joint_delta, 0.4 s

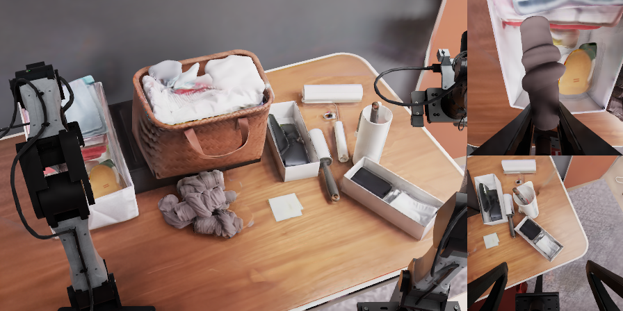R joints -13 76 98 -84 -6 -11, 269 -355 323, 47 0 -88, -1 -100 -1, 98. L joints 19 95 87 -78 0 -2, 292 411 178, 6 3 -100, 36 -93 0, 30. Camera -540 62 1116, 67 -1 -74, -2 -100 0

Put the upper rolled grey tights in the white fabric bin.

L510510509482501484497
